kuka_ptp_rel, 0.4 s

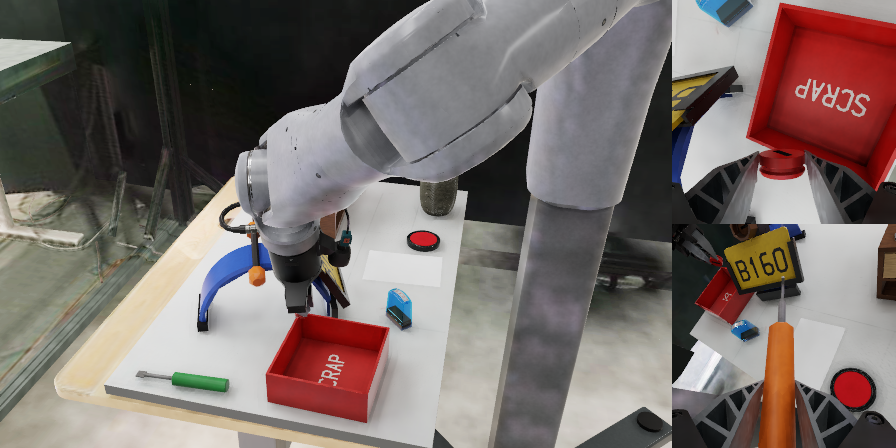R joints -131 16 50 -116 84 -26 16, 174 -252 209, 36 61 -70, 46 -77 -43, 20. L joints 32 -39 10 -88 37 -27 -35, 357 154 124, 2 -33 -94, -24 91 -33, 32. Camera 131 865 680, 20 -85 -49, -97 -23 0

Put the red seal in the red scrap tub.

R: PTP_REL {A1 1.46, A2 6.86, A3 -6.39, A4 -3.44, A5 -35.07, A6 -0.22, A7 -30.74}
R: GRIP(0.0)
L: PTP_REL {A1 7.96, A2 2.28, A3 -0.81, A4 2.08, A5 15.39, A6 6.88, A7 10.27}
L: GRIP(0.0)
